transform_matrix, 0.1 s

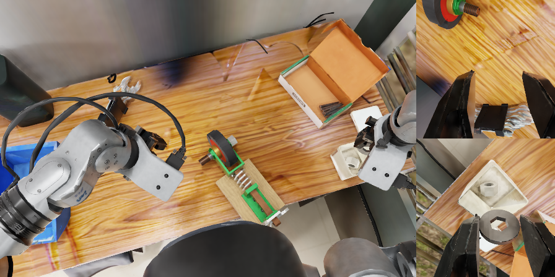R 177 -312 104, 1 -1 -100, 68 73 0, 35. L 261 63 133, 11 -32 -94, -57 75 -32, 42. Camera 87 15 698, 30 -8 -95, -27 -96 0
right matrix: -0.730 0.683 0.010 0.177 0.683 0.731 -0.007 -0.312 -0.012 0.002 -1.000 0.104; gripper: 0.035
left matrix: -0.812 -0.573 0.107 0.261 -0.574 0.754 -0.320 0.063 0.103 -0.321 -0.941 0.133; gripper: 0.042

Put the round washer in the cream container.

right matrix: -0.730 0.684 -0.009 0.175 0.684 0.730 0.000 -0.314 0.006 -0.006 -1.000 0.102; gripper: 0.000
left matrix: -0.828 -0.551 0.106 0.265 -0.557 0.784 -0.273 0.050 0.068 -0.285 -0.956 0.132
